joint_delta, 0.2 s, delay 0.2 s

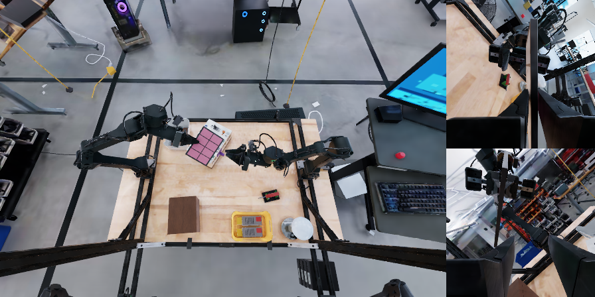R joints 3 89 39 59 10 43, 18 -2 287, 15 98 13, 74 -2 -67, 33. L joints 22 59 67 -31 27 -44, 34 130 375, -15 -93 -34, -60 -19 78, 6. Camera -296 20 1054, 40 0 -91, 1 -100 0

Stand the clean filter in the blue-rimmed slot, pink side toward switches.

R496437430417550379501 L500500500500500500494
